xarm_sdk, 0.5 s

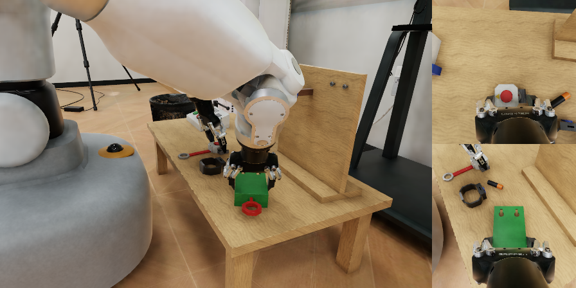R 450 -272 244, 25 45 -86, 88 -48 0, 70. L 495 -1 233, 34 4 -94, 11 -99 0, 68. Camera 162 -740 559, 37 85 -36, 92 -40 0
right.set_servo_cartesian([450.5, -272.4, 244.0, 180.0, -30.7, 61.3])
right.set_gripper_position(586)
left.set_servo_cartesian([494.6, -1.0, 233.4, -180.0, -19.9, 6.1])
left.set_gripper_position(568)

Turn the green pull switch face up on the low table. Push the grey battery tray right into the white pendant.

right.set_gripper_position(461)
left.set_servo_cartesian([492.7, 8.1, 236.1, -180.0, -19.8, 5.9])
left.set_gripper_position(326)
